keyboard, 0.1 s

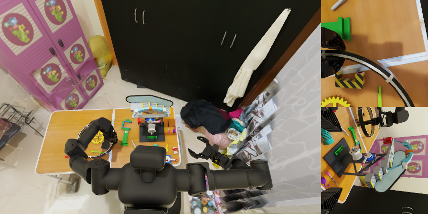R 240 1195 439, -74 27 62, 64 0 76, 105. L -366 1442 532, 1 100 0, -99 1 14, 15. Camera 1521, 2 85 52, 100 -2 0

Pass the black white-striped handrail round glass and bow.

R> x1 L> a1 x15
